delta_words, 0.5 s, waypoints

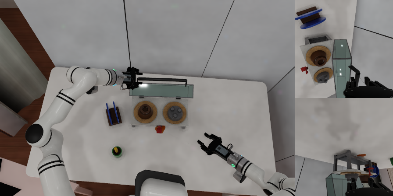R 258 1133 285, -64 42 64, -70 1 -71, 40. L -28 970 502, 55 75 37, 2 -45 89, 32. Camera 1284, 1 92 39, 100 -1 0

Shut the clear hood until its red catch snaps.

R left 1 tipaway 0 open 1 L right 6 up 2 near 1 tipright 1 open 1
